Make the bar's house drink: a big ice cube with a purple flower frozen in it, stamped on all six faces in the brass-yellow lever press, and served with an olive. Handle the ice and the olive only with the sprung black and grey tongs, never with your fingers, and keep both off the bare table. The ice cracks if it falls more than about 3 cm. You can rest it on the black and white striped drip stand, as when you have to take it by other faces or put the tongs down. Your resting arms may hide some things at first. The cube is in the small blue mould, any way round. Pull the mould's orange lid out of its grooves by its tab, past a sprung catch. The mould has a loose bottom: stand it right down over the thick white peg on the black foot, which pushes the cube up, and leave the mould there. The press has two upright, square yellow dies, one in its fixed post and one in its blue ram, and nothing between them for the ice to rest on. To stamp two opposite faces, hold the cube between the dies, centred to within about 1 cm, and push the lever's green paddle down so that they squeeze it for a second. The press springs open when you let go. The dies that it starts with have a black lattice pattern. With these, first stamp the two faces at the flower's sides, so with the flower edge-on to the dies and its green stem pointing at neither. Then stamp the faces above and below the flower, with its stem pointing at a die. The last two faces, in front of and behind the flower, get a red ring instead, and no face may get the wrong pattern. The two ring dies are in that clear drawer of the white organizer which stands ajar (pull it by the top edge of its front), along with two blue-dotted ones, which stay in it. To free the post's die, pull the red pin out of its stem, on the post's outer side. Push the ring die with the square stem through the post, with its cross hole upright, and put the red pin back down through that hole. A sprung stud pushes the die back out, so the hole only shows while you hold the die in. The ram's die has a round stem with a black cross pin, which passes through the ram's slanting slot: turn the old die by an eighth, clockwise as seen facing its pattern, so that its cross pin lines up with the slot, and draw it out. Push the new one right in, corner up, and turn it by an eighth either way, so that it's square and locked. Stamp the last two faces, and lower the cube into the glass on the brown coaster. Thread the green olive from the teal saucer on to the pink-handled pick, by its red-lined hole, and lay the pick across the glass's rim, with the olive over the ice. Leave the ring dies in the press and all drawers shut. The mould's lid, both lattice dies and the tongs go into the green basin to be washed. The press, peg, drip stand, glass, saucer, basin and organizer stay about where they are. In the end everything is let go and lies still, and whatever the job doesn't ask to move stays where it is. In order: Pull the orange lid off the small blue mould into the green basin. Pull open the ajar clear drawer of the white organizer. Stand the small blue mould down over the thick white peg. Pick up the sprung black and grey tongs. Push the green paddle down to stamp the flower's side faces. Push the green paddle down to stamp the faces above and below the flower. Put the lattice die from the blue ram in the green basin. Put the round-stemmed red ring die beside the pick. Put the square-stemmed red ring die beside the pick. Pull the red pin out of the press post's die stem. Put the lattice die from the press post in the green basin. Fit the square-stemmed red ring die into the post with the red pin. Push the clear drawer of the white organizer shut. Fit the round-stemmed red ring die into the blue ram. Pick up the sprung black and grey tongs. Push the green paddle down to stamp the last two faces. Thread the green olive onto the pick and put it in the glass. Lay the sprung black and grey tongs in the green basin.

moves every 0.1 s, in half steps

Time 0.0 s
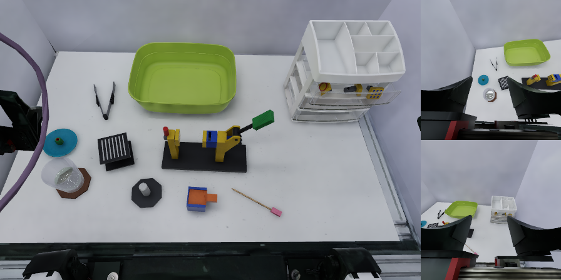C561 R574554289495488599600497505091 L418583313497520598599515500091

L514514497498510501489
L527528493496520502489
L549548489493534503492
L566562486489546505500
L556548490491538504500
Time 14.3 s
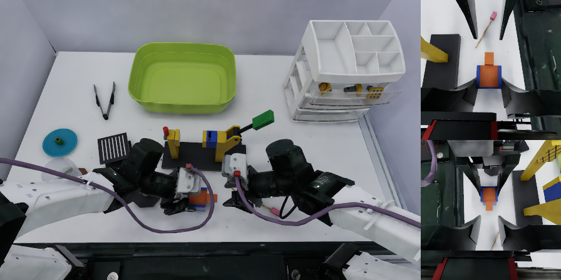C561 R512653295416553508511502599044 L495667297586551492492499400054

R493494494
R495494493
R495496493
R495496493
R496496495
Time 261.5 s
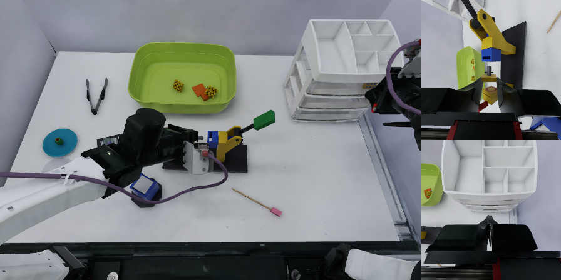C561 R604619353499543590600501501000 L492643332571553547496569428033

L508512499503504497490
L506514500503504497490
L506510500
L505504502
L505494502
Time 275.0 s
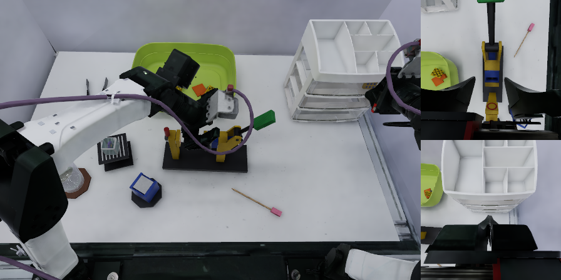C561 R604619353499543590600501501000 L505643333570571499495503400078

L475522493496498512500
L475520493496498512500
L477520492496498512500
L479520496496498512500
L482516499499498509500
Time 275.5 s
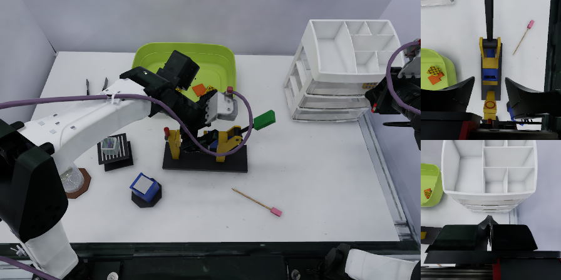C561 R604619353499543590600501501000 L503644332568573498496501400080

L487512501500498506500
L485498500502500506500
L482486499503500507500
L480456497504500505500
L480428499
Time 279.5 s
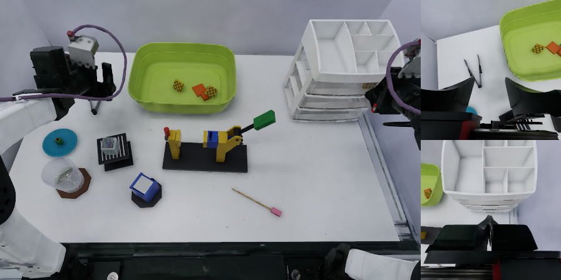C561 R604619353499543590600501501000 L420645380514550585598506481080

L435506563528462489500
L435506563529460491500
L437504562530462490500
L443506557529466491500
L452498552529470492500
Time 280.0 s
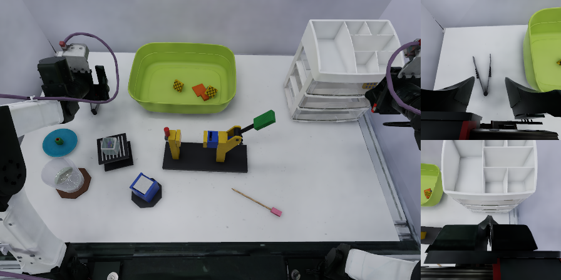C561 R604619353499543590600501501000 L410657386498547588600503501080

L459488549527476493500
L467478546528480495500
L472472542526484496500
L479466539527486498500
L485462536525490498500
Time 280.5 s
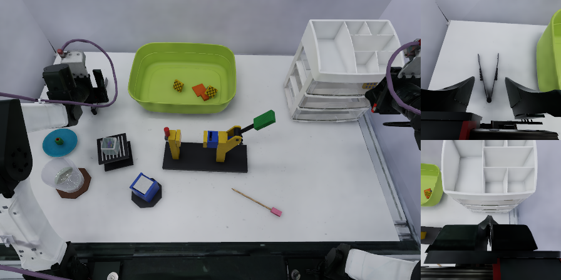C561 R604619353499543590600501501000 L405663389491546588600501510080

L490462534525492498500
L491466532523494499500
L493472531523494497500
L494472528521494498500
L493470526521496498500
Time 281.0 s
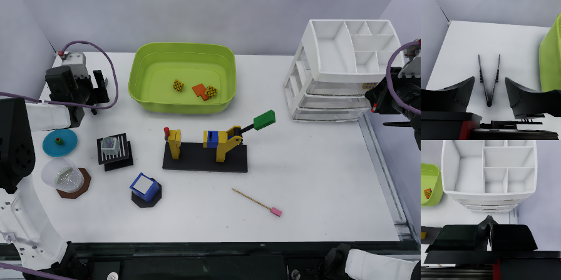C561 R604619353499543590600501501000 L405665390490544589599501511080

L495464524521496498500
L495460524521496498500
L496460523519496499500
L496462521519496499500
L496464521516496498500
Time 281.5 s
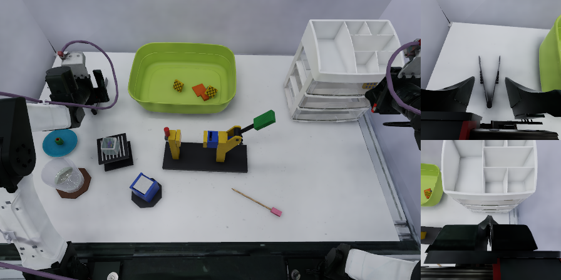C561 R604619353499543590600501501000 L404664391489542590599501512080

L497466519516496498500
L497472514513498499500
L498478512511498500500
L499486507
L500492504
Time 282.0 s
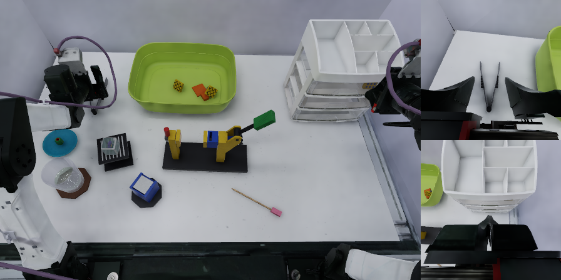C561 R604619353499543590600501501000 L404660393488536593599499513080

hold
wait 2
L501510502
L499520503
L500530504
L500538504
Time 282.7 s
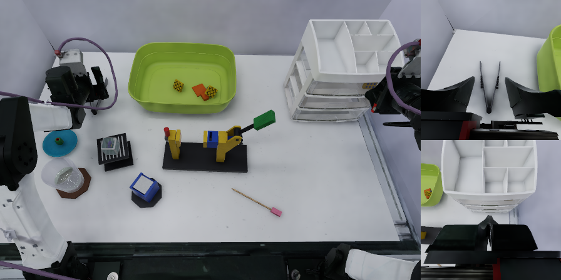C561 R604619353499543590600501501000 L404663393488536593599499513080

L499536503
L499530503
L499518503
L501518502
L500520500
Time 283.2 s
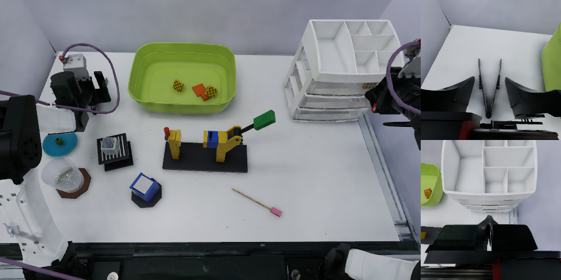C561 R604619353499543590600501501000 L404668394488536593599499513080

L499524498
L501522497
L500522496
L500522496
L500522496
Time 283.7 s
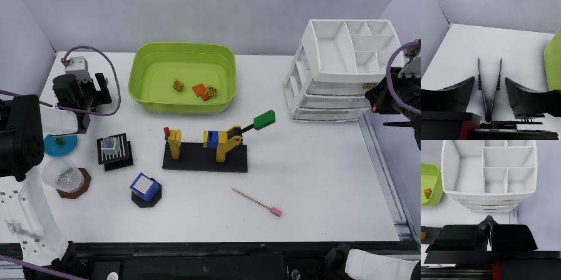C561 R604619353499543590600501501000 L404670394488535593599499513080

L500520496
L501516493
L500512494
L500510494
L501512493
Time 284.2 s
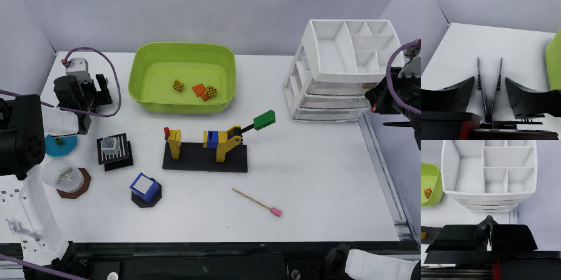C561 R604619353499543590600501501000 L404671395488534593599499513080

L501512493
L501512493
L500510496
L501506497
hold
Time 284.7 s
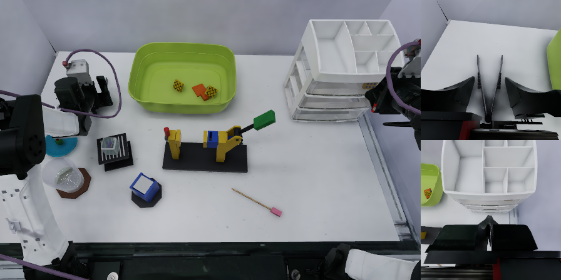C561 R604619353499543590600501501000 L404672394488536593599499513080

hold
hold
hold
L500500500498502501470
L500500500500502500470
L500500500500502500477
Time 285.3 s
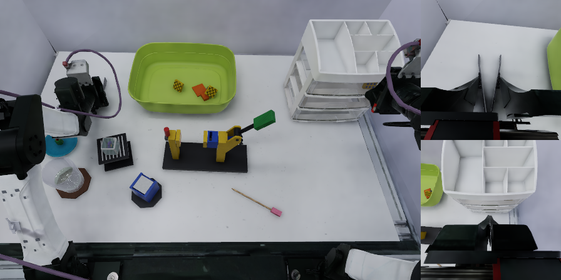C561 R604619353499543590600501501000 L404672394488536593599499513051

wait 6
L503488501
L502478499
L502460499
L502440499
L511416489493496494500
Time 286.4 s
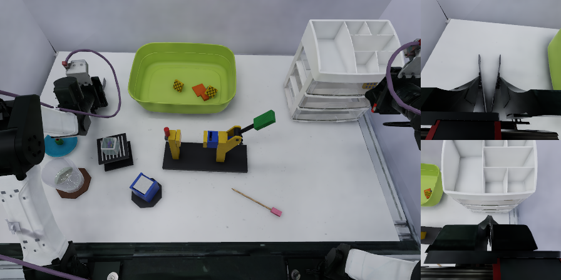C561 R604619353499543590600501501000 L403672393488538592599499513051

L518392482490490487500
L523390471485482478500
L528402463482474471500
L530426456476468467500
L535446449472466464500
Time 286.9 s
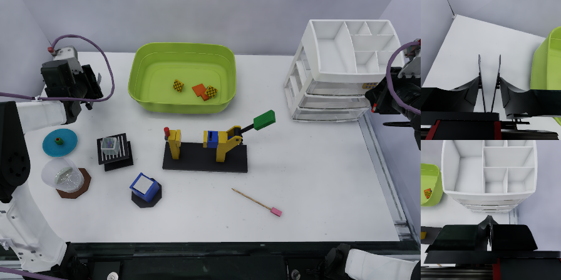C561 R604619353499543590600501501000 L406660387485549586597489523051

L534452445470464463500
L532446442470462463500
L531438442472462464500
L530434440473462466500
L533436437473462466500
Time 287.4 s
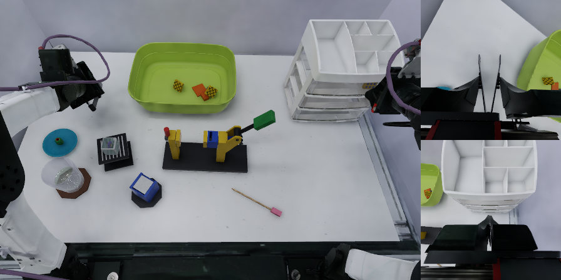C561 R604619353499543590600501501000 L410655377483568572587476543051

L534438434471460464500
L535440432469462465500
L534440430469462465500
L533440426469462465500
L531440423469460465500
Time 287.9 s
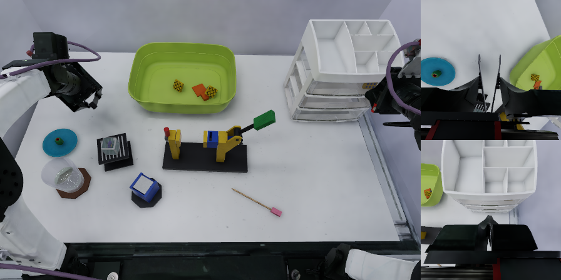C561 R604619353499543590600501501000 L414650368485583554570471565051

L533438422468462463500
L535436421470462463500
L539436420470464463500
L538440418468464463500
L535440417465462462500
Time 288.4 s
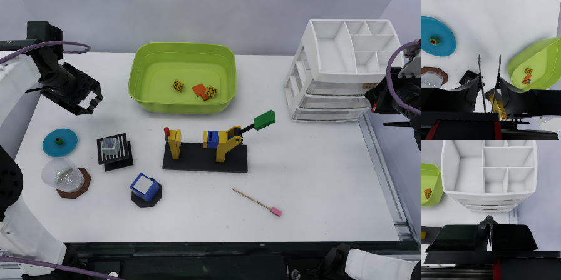C561 R604619353499543590600501501000 L420644358494593537551471581051

L533438417465462462500
L533442416465462462500
L534448413463462461500
L538450411463464461500
L538446413463464461500
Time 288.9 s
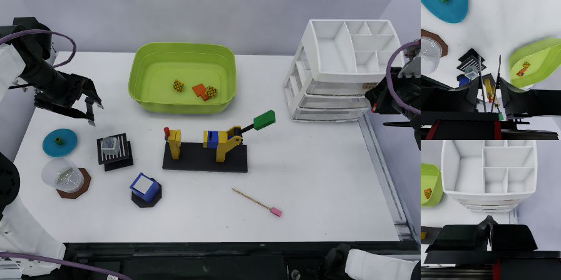C561 R604619353499543590600501501000 L424638348509598520528478593051

L539444415463464461500
L540440417463464463500
L533446433471472471500
L532448435474474474500
L531450438477476475500
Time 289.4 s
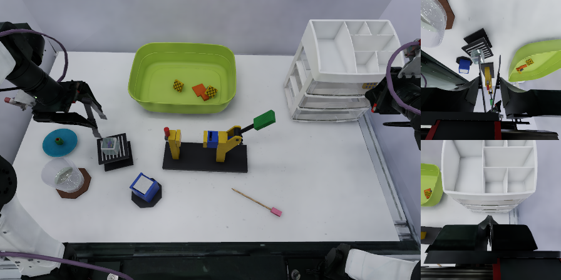C561 R604619353499543590600501501000 L428635340524597507510490599051

L529450439478478477500
L525454445481482480500
L522468448482486483500
L521482455484490487500
L517492456485490491500
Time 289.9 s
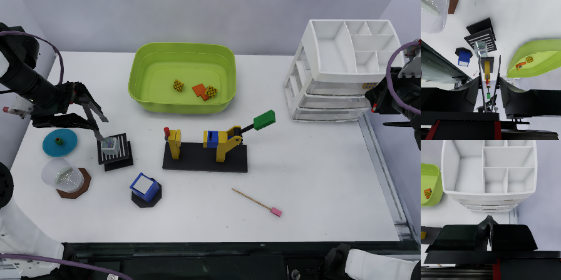C561 R604619353499543590600501501000 L430633337531595504502495600051

L517494461488492492500
L514492466489492494500
L512486471493494494500
L510482477496494495500
L510480477496494495500
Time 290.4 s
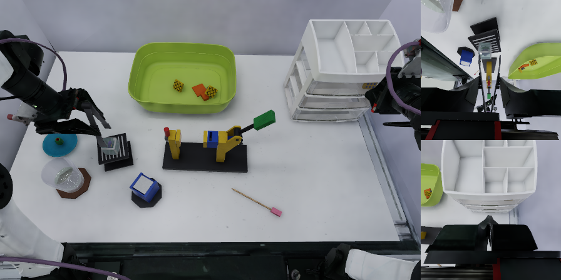C561 R604619353499543590600501501000 L431635335533594501501499600051

L510476477496494495500
L510474477496494495500
L510474477494494496500
L510476477494494496500
L508478477495496498500
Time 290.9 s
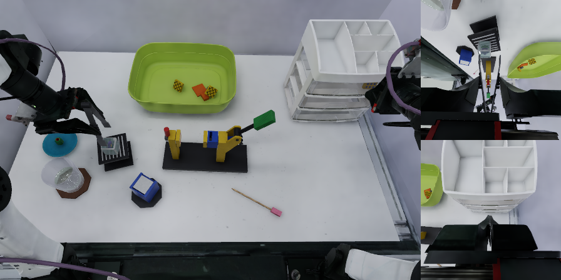C561 R604619353499543590600501501000 L431634334533594503499497600051

L507484480495498498500
L504494483493498499500
L503502490493500499500
L502504495
L500504500
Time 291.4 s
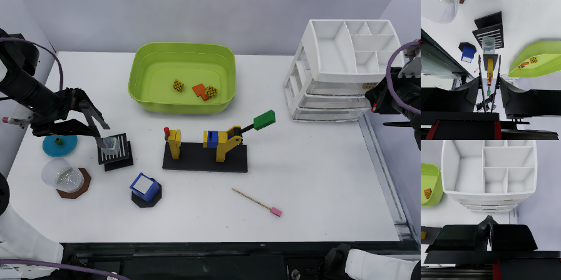C561 R604619353499543590600501501000 L432632332534594501498500600051

L501504502
L500506504
L500506504
L500504504
L500504504
L500504504
L500504504
L500502504
L500500504
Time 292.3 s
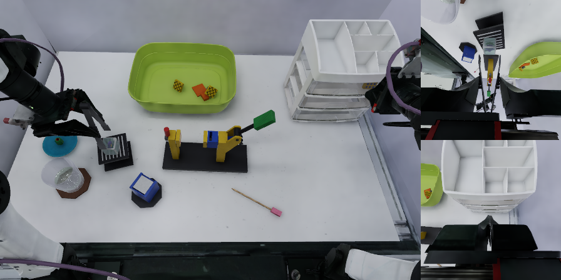C561 R604619353499543590600501501000 L432633332534594500498501600051

hold
L500498504
L500498504
L500498504
L502504504504500500500
L502512504
L503518501506500498500
L504526498
L505528496
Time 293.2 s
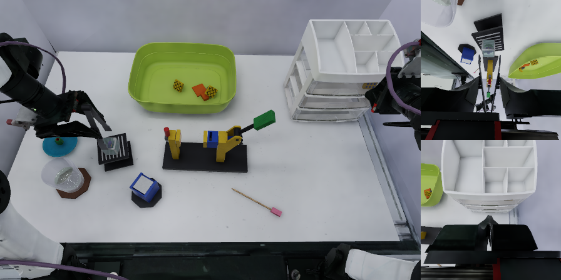C561 R604619353499543590600501501000 L432635332535594500498501600051

L503524497
L504522498
L503522497
L502522495
L503522492
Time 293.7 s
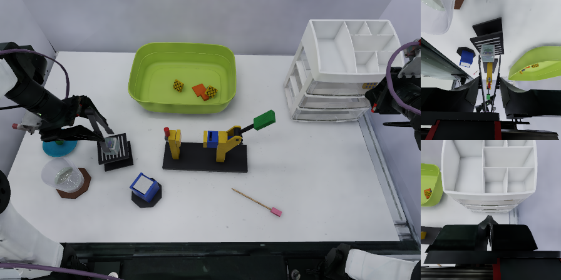C561 R604619353499543590600501501000 L432640332535594500498500600051

L503514492
L503512492
L504510494502500499500
L503512492
L504512490
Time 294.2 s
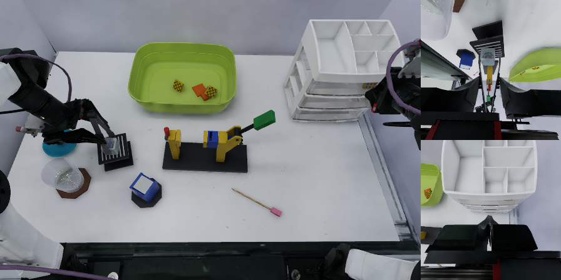C561 R604619353499543590600501501000 L432642332535594500498500600051

L504516488
L504514488
L504506490
L504500494
L503498492
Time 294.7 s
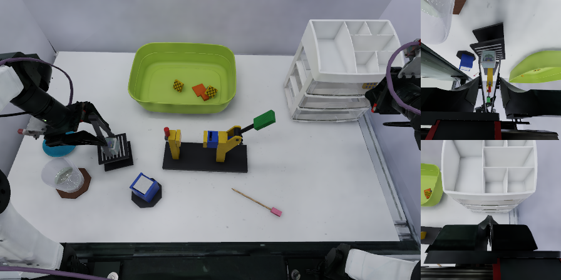C561 R604619353499543590600501501000 L432644332535594500498501600051

L503498492
L503498490
L503498492
L502494495
L502492499
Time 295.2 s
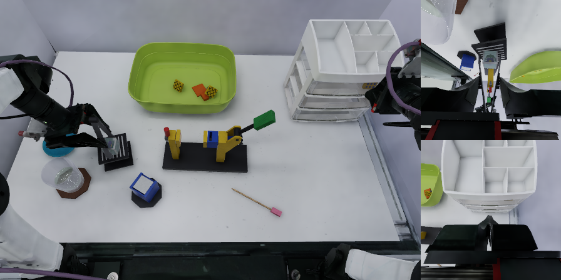C561 R604619353499543590600501501000 L433645331535594500498501600051

L502494499
hold
hold
hold
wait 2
R484488498497498499500 L500502500497500499460
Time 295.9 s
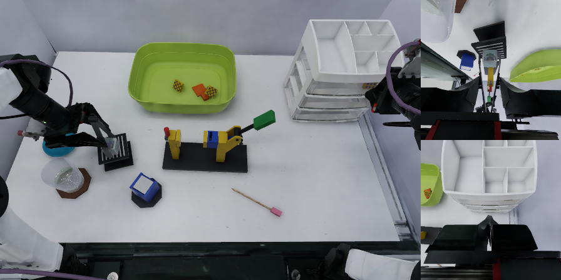C561 R604619353499543590600501501000 L433644331535594501498500600046

R467474494493494499500 L500502500497500499460
R447456487488490498500 L500502500497500499460
R432436482487488494500 L500502500497500499460
R432434476487488494500 L500502500497500499460
R428446467482488492500 L501490502
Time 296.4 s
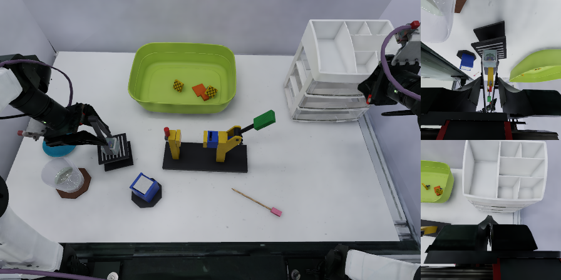C561 R594611353493548587600500508000 L433644331535594501498500600042

R425456459478488494500 L499480503
R424466457475488493500 L499470503
R419472455473486492500 L505458502
R419478455471488492500 L513452499499502498490
R424486455471488492500 L517452495
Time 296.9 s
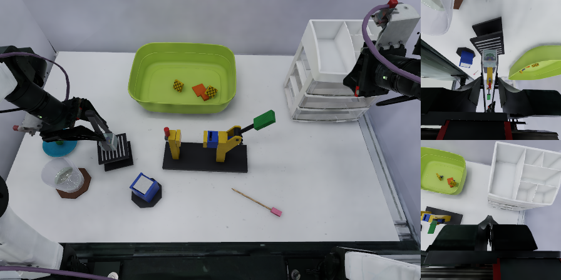C561 R578602348486557581598497519000 L433639332535594502498498600042

R423498458468488491500 L528438495
R423508458467490492500 L539422495499502498490
R425508459467492492500 L543414495
R423508460467492494500 L551412492504500498490
R426508456469492493500 L558416489508498499490
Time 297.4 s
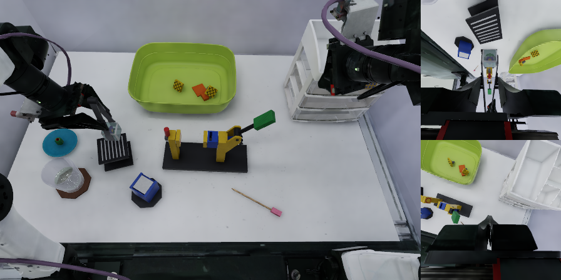C561 R561600343481568570595496530000 L439627333535594504501496600042

R427510458469492493500 L562418488510498498490
R426516456468492491500 L570414491518496497490
R424518457468492491500 L573410494522496495490
R427520458468492491500 L574416496524496495490
R431530459470494490500 L580424500523496493490
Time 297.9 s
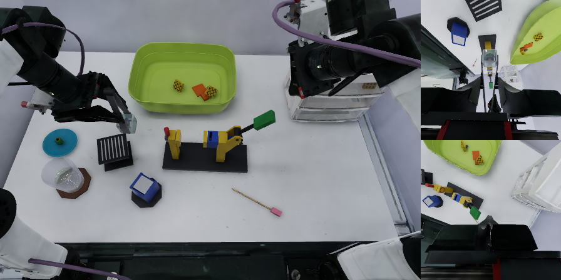C561 R543601338477579557591497541000 L453616331535593510503488599042

R436538459473494492500 L584432505522496491490
R441544461475494491500 L584438511523496488490
R454538467477496492500 L589444518521496489490
R467530477483498494500 L593450521521494487490
R475524482487500494500 L593454521519494488490
